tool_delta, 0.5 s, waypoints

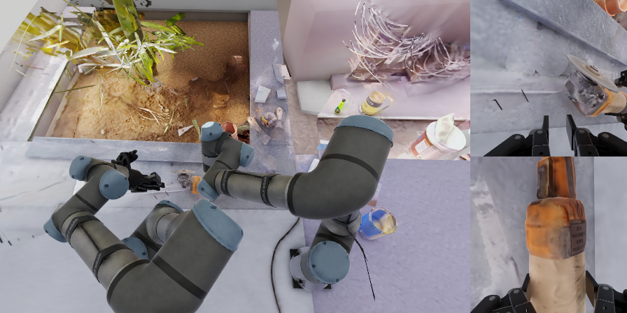R -80 975 405, -4 97 -24, -5 -24 -97, 65. L -286 913 375, 53 84 15, 81 -55 19, 25. Camera 1026, 1 87 49, 100 -2 0

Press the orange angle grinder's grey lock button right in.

R497501496536499500459 L510523477519507471517
